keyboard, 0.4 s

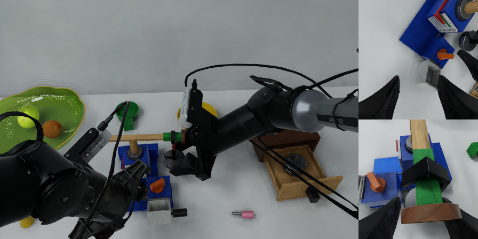R -18 491 365, -73 68 7, 8 -1 100, 54. L -94 448 235, 21 91 35, 67 -39 63, 49. Camera 540, -2 72 69, 100 3 0

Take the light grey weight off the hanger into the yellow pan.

R> d1 s1 x5
